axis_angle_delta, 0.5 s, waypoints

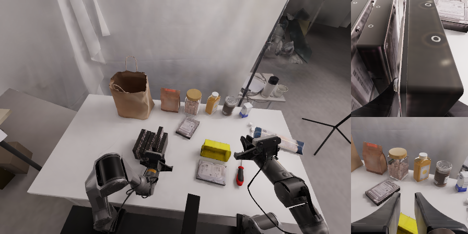R 250 -230 325, 91 27 -31, 29 -96 0, 16. L 282 120 57, 88 -13 -46, -15 -99 -1, 25. Camera -117 25 871, 64 3 -77, 8 -100 2

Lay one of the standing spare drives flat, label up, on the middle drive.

right position: 0.0 0.0 0.0
left position: 2.1 -3.8 4.1; rotation: 0.75 -0.22 -0.62 24.1; gripper: 0.0
